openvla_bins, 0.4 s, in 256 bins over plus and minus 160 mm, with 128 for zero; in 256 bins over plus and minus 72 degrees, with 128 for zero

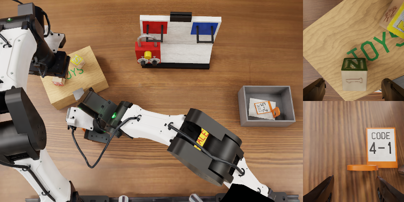R -190 87 904, -53 24 81, 11 -93 35, 44. L -288 -83 874, 0 29 96, 99 10 -3, 57. Camera 910, -1 -33 -94

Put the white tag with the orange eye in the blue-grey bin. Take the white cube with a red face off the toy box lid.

124 128 131 129 127 128 122 127 131 135 128 128 127 162
